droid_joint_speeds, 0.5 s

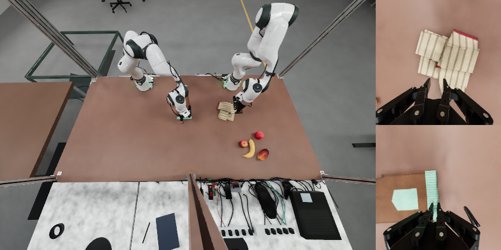R joints 66 36 -20 -109 18 142 -54, 422 -69 21, 0 0 -100, 100 1 0, 12. L joints -8 -7 1 -161 2 154 84, 371 485 81, -1 0 -100, -100 4 1, 39. Camera 877 -12 1040, -35 1 -94, 1 100 0

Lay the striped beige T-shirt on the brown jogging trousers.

[-0.01, -0.02, -0.05, 0.08, -0.01, -0.11, -0.03, 1.00, 0.00, 0.00, 0.00, 0.00, 0.00, 0.00, 0.00, 0.58]
